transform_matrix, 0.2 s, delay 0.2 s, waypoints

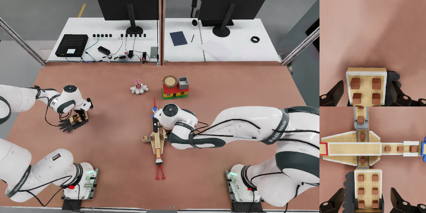R 267 -45 130, 0 0 -100, 100 9 0, 83. L 414 631 15, -13 22 -97, -87 -50 0, 83. Camera 1 -1 1046, 44 1 -90, 1 -100 -1
right matrix: -0.091 0.996 0.002 0.267 0.996 0.091 0.000 -0.045 0.000 0.002 -1.000 0.130; gripper: 0.083
left matrix: 0.481 -0.867 -0.131 0.414 -0.837 -0.499 0.225 0.631 -0.260 0.001 -0.966 0.015; gripper: 0.083

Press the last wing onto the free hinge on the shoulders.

right matrix: -0.093 0.996 -0.004 0.267 0.996 0.093 -0.008 -0.045 -0.008 -0.005 -1.000 0.130
left matrix: 0.477 -0.870 -0.127 0.415 -0.840 -0.494 0.226 0.631 -0.259 -0.001 -0.966 0.016; gripper: 0.080
